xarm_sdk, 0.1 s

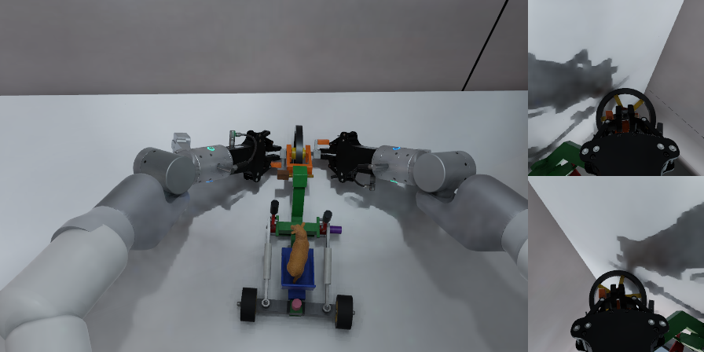R 645 -31 53, 46 62 -64, -82 2 -57, 4. L 646 68 54, 45 -65 -61, 77 -7 64, 9. Camera 110 81 1052, 44 0 -90, 1 -100 0
right.set_servo_cartesian([645.3, -31.2, 53.1, -138.3, 31.1, -66.7])
right.set_gripper_position(44)
left.set_servo_cartesian([646.4, 67.7, 54.1, 133.7, 28.0, 58.9])
left.set_gripper_position(107)

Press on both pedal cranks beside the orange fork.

right.set_servo_cartesian([645.1, -27.3, 52.9, -138.3, 31.3, -66.7])
right.set_gripper_position(43)
left.set_servo_cartesian([647.0, 65.4, 54.2, 133.6, 28.1, 58.9])
left.set_gripper_position(95)
